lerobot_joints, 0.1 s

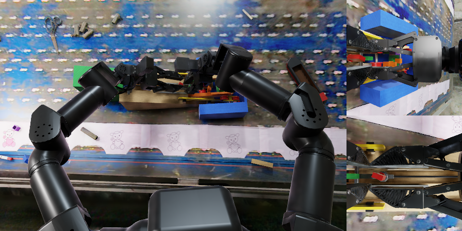R joints -78 -20 92 -68 -30 32 54, 527 8 90, -3 42 -91, 100 6 -1, 31. L joints -72 39 -97 -66 55 -8 -48, 529 37 131, 5 -85 -52, -100 -5 -1, 29. Camera 153 -7 1102, 24 7 -97, 1 -100 -7
{"right_j1.pos": -78.2, "right_j2.pos": -20.0, "right_j3.pos": 91.7, "right_j4.pos": -68.1, "right_j5.pos": -29.8, "right_j6.pos": 31.8, "right_j7.pos": 53.8, "right_grip.pos": 30, "left_j1.pos": -71.7, "left_j2.pos": 38.6, "left_j3.pos": -96.9, "left_j4.pos": -66.1, "left_j5.pos": 55.0, "left_j6.pos": -7.9, "left_j7.pos": -47.6, "left_grip.pos": 29}

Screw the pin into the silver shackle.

{"right_j1.pos": -78.2, "right_j2.pos": -20.2, "right_j3.pos": 91.7, "right_j4.pos": -68.1, "right_j5.pos": -29.7, "right_j6.pos": 32.1, "right_j7.pos": 53.4, "right_grip.pos": 30, "left_j1.pos": -72.2, "left_j2.pos": 40.1, "left_j3.pos": -96.8, "left_j4.pos": -67.2, "left_j5.pos": 55.1, "left_j6.pos": -7.9, "left_j7.pos": -48.3, "left_grip.pos": 29}
